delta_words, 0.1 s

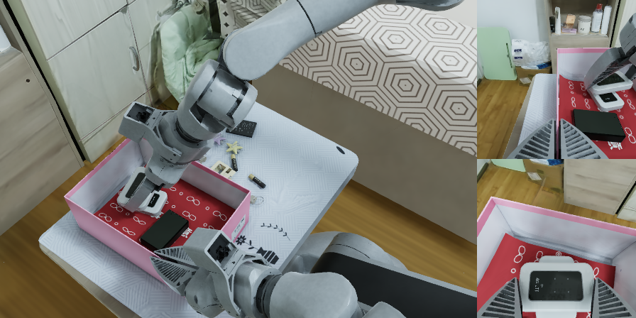R -184 711 505, -47 87 15, 31 0 95, 89. L -128 686 338, -72 52 46, 54 0 84, 4. Camera 787, 0 78 63, 100 0 0

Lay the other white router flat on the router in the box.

R left 2 down 11 away 1 tipaway 0 close 40 L right 0 tipaway 0 close 4
